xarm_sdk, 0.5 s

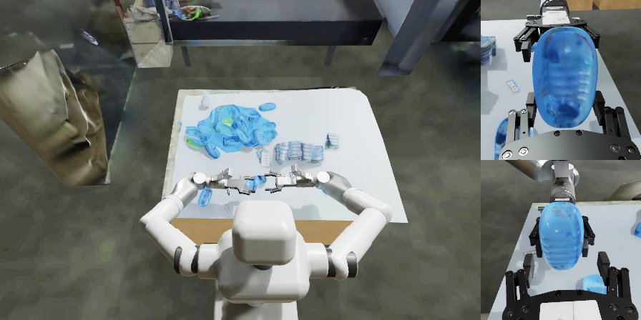R 413 -47 150, -2 100 -4, 100 2 1, 69. L 408 27 122, -1 -100 -9, -100 1 -1, 59. Camera -152 45 1298, 51 3 -86, 3 -100 -2
right.set_servo_cartesian([412.7, -46.9, 149.8, 170.0, -87.7, 101.1])
right.set_gripper_position(841)
left.set_servo_cartesian([408.4, 26.9, 121.7, -171.9, -84.7, -98.9])
left.set_gripper_position(722)

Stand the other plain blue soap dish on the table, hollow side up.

right.set_servo_cartesian([451.7, -93.7, 119.7, 167.6, -59.0, 111.7])
right.set_gripper_position(670)
left.set_servo_cartesian([392.4, 18.0, 99.4, -169.7, -55.5, -109.3])
left.set_gripper_position(592)
